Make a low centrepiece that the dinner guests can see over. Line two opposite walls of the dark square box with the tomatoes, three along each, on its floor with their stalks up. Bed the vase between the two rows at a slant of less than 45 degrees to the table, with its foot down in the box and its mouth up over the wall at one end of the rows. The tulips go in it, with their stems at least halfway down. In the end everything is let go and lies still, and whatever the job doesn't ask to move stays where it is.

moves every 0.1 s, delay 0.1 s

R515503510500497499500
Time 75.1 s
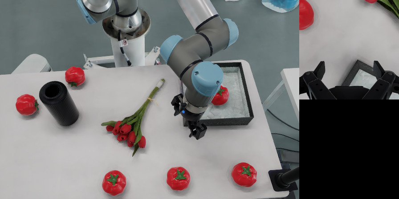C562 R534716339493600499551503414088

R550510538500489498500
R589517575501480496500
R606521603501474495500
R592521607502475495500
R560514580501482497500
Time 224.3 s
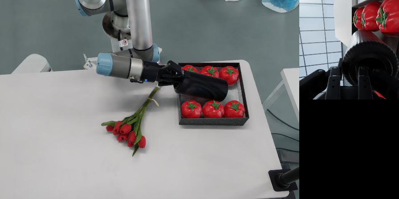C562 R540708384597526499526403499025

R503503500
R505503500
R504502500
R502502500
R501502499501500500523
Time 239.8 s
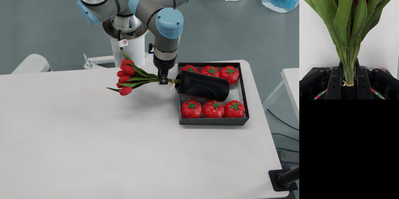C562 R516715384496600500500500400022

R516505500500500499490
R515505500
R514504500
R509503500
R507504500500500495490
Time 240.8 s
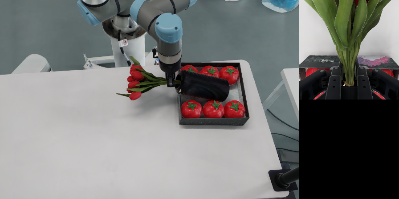C562 R525719384510600500500500400022

R500501501500500499540
R500500500500500499540
R499501501500500500540
R500500500500500500540
R500500500500500500528
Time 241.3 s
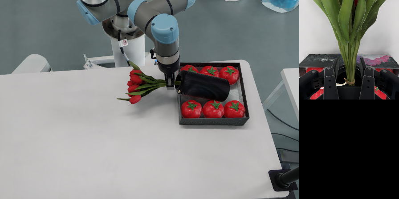C562 R525720384512599500500500400048

R500500500500500500517
R500500500500500500505
hold
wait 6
R500494500
R500488500
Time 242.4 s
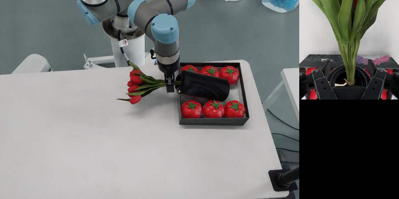C562 R525720384512599500500500400070

R500483500
R499483500
R499483500
R499489499
R500495499
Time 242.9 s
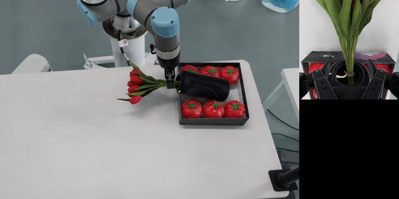C562 R525713384512599500500500400070

hold
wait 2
R500485498
R499451497
R496419499
R494423502
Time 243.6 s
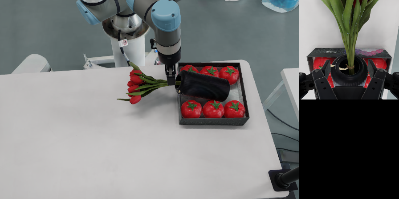C562 R524702384512599501500501400070

R495458503
R498489501
hold
hold
hold
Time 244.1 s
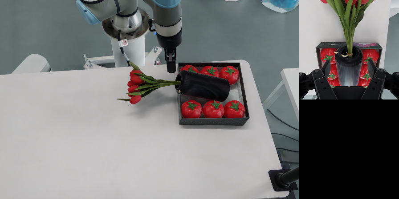C562 R523687384512599500500500400070

hold
hold
hold
hold
hold
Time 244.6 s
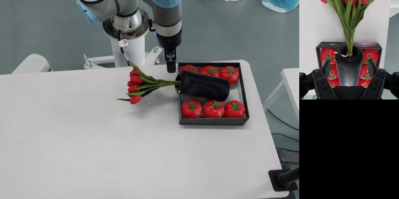C562 R523687384512599500500500400070

hold
hold
hold
hold
hold
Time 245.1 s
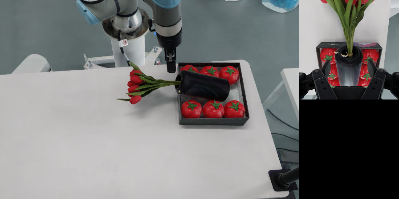C562 R523687384512599500500500400070

done
